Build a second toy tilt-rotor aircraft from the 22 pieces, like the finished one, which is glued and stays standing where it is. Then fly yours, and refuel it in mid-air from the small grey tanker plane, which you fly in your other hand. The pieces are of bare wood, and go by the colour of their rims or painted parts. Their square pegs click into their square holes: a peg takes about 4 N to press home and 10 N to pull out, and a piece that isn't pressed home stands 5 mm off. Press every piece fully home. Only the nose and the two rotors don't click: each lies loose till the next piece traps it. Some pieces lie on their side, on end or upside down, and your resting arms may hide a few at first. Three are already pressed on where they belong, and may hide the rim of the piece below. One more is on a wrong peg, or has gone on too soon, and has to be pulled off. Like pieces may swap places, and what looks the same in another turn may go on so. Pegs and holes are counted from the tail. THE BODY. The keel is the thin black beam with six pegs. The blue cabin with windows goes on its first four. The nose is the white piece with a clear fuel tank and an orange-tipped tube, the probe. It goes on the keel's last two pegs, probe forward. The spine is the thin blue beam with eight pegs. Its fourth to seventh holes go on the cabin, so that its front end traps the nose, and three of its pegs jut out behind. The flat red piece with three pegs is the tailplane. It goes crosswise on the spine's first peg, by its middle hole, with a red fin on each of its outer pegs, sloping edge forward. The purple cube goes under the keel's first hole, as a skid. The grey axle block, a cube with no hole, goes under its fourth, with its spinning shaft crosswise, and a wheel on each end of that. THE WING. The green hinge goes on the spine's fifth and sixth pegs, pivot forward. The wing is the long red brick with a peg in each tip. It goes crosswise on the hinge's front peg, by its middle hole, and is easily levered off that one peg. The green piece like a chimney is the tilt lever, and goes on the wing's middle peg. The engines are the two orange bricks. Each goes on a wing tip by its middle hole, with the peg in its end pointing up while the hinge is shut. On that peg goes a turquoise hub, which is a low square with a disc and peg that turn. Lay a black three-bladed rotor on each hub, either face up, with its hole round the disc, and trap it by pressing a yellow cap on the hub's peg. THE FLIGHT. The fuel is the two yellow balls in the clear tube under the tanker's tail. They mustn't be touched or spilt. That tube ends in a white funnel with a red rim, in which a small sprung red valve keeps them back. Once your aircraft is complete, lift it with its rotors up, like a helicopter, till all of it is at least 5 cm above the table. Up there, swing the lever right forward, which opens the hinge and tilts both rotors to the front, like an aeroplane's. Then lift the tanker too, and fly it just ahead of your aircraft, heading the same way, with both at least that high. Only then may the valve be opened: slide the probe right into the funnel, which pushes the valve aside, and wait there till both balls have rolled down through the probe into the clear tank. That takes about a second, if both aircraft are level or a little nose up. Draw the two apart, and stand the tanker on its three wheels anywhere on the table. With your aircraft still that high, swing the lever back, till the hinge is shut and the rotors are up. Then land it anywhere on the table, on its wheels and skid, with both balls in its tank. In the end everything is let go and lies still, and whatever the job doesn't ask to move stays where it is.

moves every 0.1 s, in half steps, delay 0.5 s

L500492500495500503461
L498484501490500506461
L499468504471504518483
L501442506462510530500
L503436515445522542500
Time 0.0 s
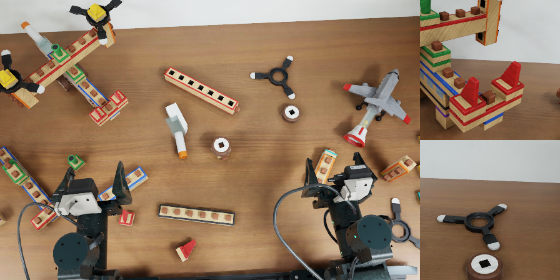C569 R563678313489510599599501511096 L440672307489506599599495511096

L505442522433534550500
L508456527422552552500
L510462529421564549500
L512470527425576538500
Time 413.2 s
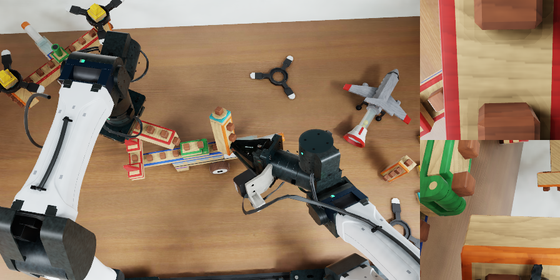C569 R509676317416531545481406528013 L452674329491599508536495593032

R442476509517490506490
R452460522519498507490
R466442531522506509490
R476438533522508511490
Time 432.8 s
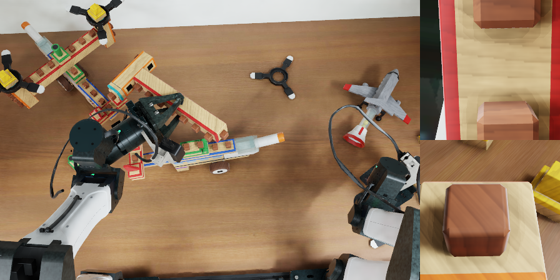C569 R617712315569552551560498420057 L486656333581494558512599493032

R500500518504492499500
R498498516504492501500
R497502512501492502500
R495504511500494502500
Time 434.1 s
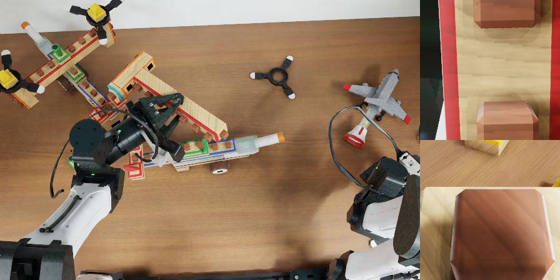C569 R618715317567550554563500422057 L486656333581494558512599493032

R501498502
hold
R502498499500500500460
R502498499500500500460
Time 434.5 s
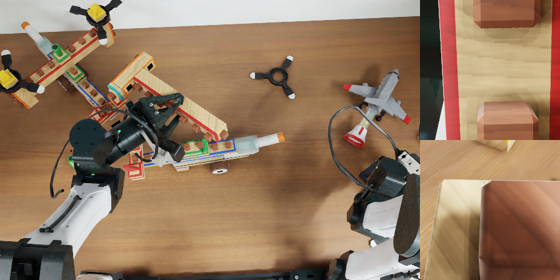C569 R617715318566551555564500423057 L486656333581494558512599493032

R502498500500500500464
R500498500502500500470
R500498500502500500470
R500498500502500500470
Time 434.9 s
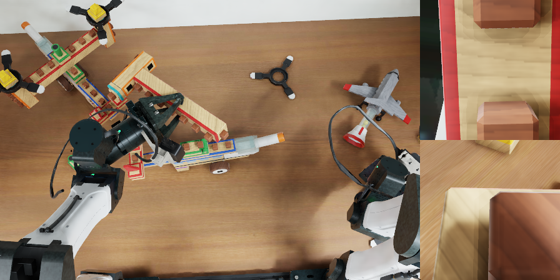C569 R617715318566551555564500423036 L486656333581494558512599493032

hold
hold
hold
hold
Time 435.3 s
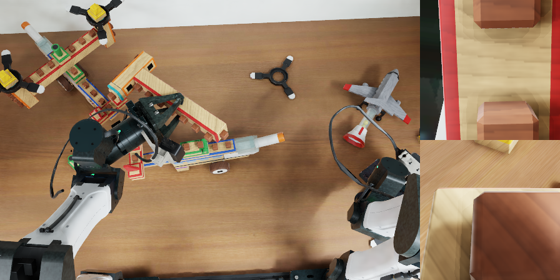C569 R617715318566551556564501423031 L486656333581494558512599493032

R503482505505500497490
R504464509509500496490
R507432516514500495490
R508408520516500493490
R497402530514496491490
R486412534508490492490
R469432536496482489490
R457436543491476486490
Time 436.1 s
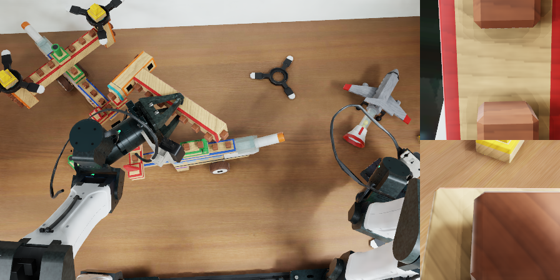C569 R617712318566550556564501423031 L486656333581494558512599493032

R437422559491466475490
R422408568491460467490
R411398565489456458490
R407394556488456454490
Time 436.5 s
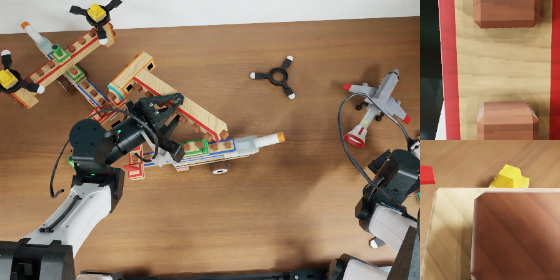C569 R616699321565547560567502426031 L486656333581494558512599493032

R404390543489456450490
R402388532490456448490
R401386520492458447490
R399384511494458445490
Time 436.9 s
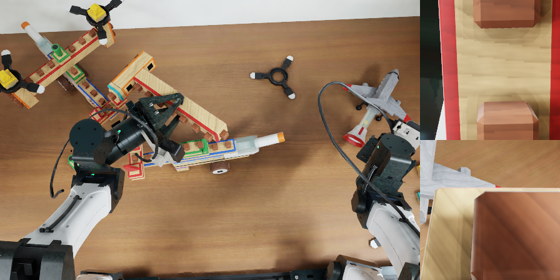C569 R603688331554544571582489444031 L486656333581494558512599493032

R400384497498458446490
R400384487499458444490
R400400472499458442490
R398416464500456440490
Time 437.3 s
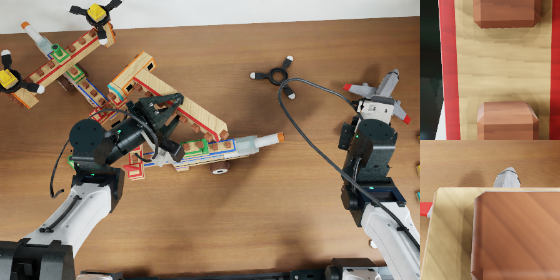C569 R587675337543539581590470467031 L486656333581494558512599493032

R396448453501454436490
R395470449501452433490
R397486441506452430490
R400502435509452426490
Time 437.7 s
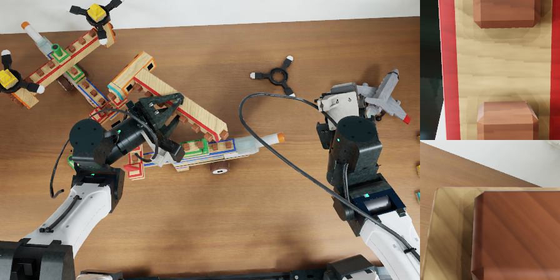C569 R566657336525532591582444497031 L486656333581494558512599493032

R406512429515452426490
R409516423519454426490
R423516424523458429490
R435516427524464432490
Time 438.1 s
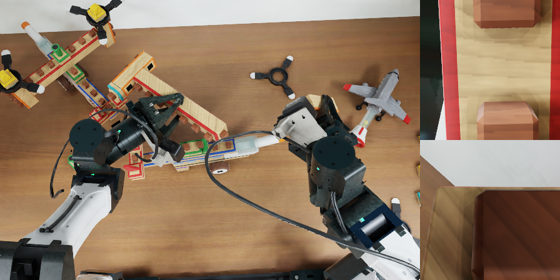C569 R548650329506526596564424516031 L486656333581494558512599493032

R452520443523474438490
R459522457522480443490
R467528490515492452490
R468532515510500459490
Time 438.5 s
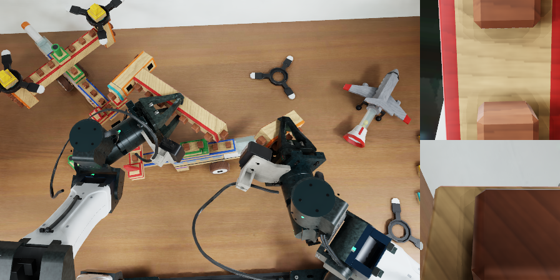C569 R527649315479516596525406522031 L486656333581494558512599493032

R469532526505502470490
R472520524504502482490
R482502514505500495490
R486490505
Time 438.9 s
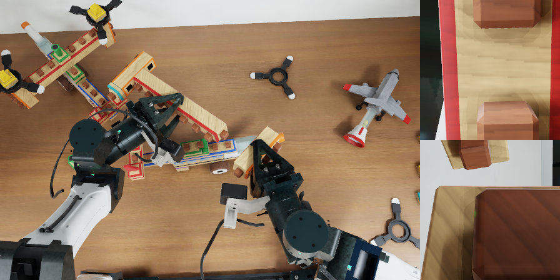C569 R519648308467511594502401513031 L486656333581494558512599493032

R492492500
R494496501
R494494501
R494494501
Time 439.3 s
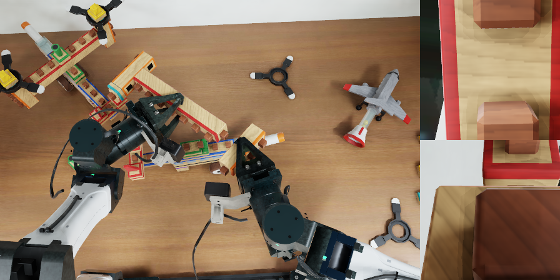C569 R513652311469512594489401509031 L486656333581494558512599493032

R494494501
R494494501
R496492499
R496490499
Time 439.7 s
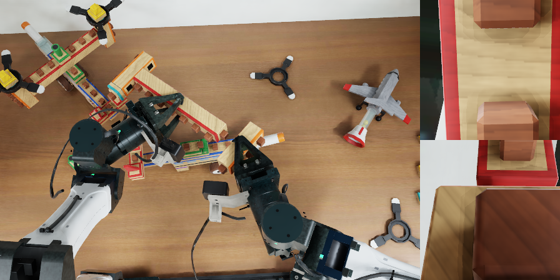C569 R513652311469512594488401509031 L486656333581494558512599493032

R498490500
R498494500
hold
hold
hold
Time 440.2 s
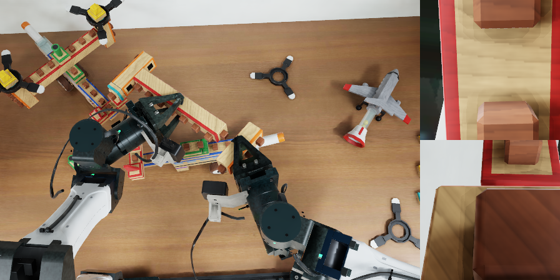C569 R512652312469512594487401509031 L486656333581494558512599493032

R497506503
R496510509499502498490
R491512512
R490506514500502498490
R495496511
R499494506501500502490
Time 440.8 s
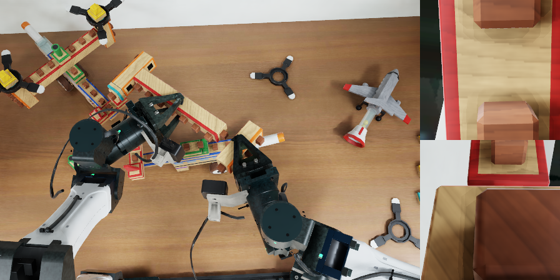C569 R512651312469511594489401508031 L486656333581494558512599493032

R501496504
R501498504
R503500505
R503500503
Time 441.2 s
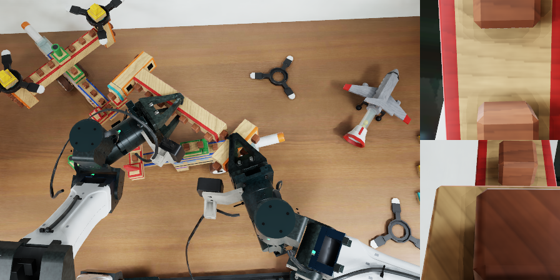C569 R510652313469511594488401508031 L486656333581494558512599493032

R503500503
R503500503
R503500503
hold
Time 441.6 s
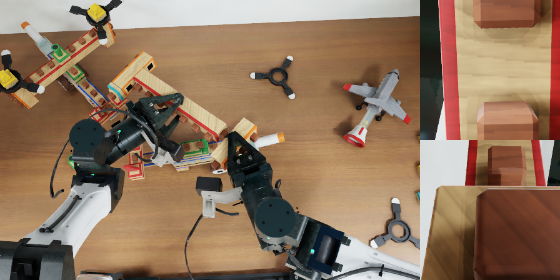C569 R510651313468511594489401508031 L486656333581494558512599493032

hold
R505498497
R510494494501500502490
R506500499500502500490
R503510503499502496490
R499512504
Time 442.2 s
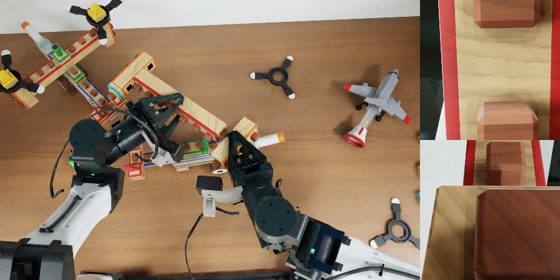C569 R510651314469511594489401508031 L486656333581494558512599493032

R500506502500500498490
hold
hold
R500504500
R500504500
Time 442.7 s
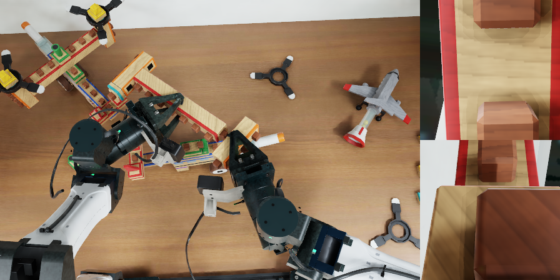C569 R510651314469511594489401508031 L486656333581494558512599493032

R500504500
R500506500
R500506500
R500506500
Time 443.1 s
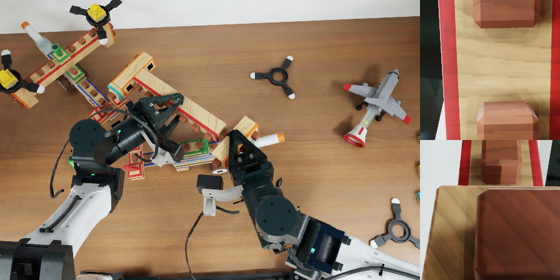C569 R510651314469510595489401507031 L486656333581494558512599493032

R500506498
R500506498
R500506500
R500506500
R500506498
R500506500
R500506500
R503502495
R507496489501498502490
R505504495500500500490
R501512502499502496490
R499510504
R498504501500500498490
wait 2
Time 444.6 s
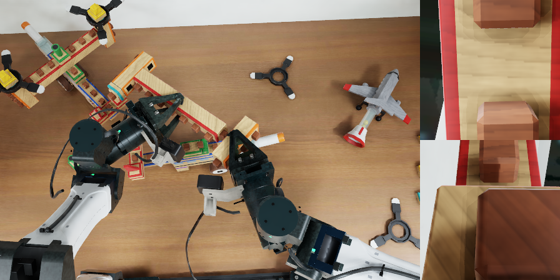C569 R511651314469510595489401507031 L486656333581494558512599493032

hold
hold
hold
hold
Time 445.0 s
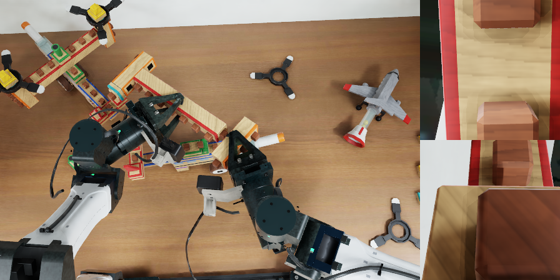C569 R510652314469510594488401507031 L486656333581494558512599493032

L502500499
L507500497500502500490
L509500496500504500490
L512500495
L516500493500506500490
L518500492500506500490
L514500493
L511500496
L509500496
L509500496
L509500496
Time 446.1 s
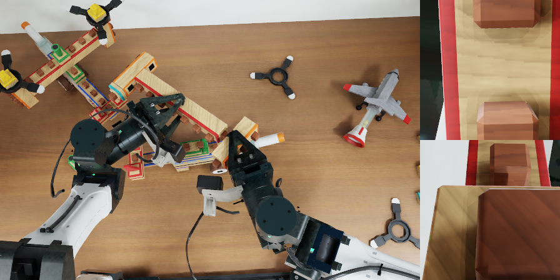C569 R510652314469510594488401507031 L487656333582494557512599493032

L509500496
L509500496
L507500496
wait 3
R494504501499498498490 L505500497
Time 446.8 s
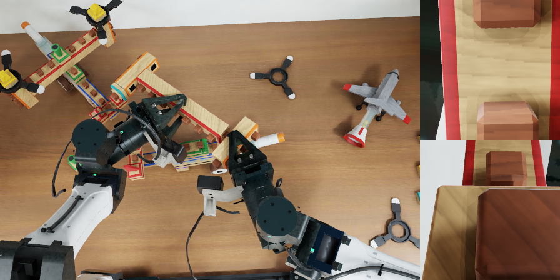C569 R510652314469510594488401507031 L488656333582494557512599493032

R487510501 L510500494
R481512502497496497490 L519498482502512500490
R475514502497496495490 L530494468504520501490
R473512500497492495490 L537494455506528501490
R472508497497490497490 L544492445506534501490
R465510492497486497490 L542492442506538501490
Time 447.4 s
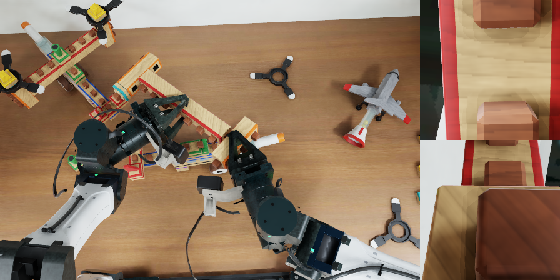C569 R510652314469510595488401507031 L489656332582494556512599493032

R456512488497484495490 L543494438506540501490
R468494497498490500490 L543494438505540503490
R483480504499494504490 L543496438503540503490
R485500505494490501490 L543496440503538503490
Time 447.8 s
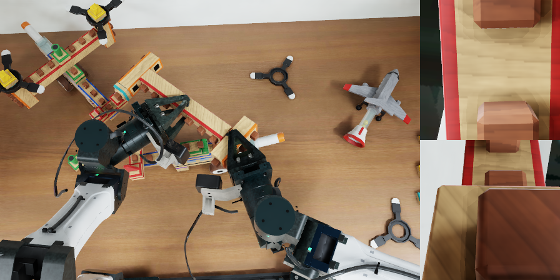C569 R510652314469510595489401506031 L490656332583493556512599494032

R484522500491484494490 L543496440503538503490
R470534495491480494490 L543496440505538503490
R456542488494478492490 L543496440505538503490
R461514491498482501490 L540498442505538503490
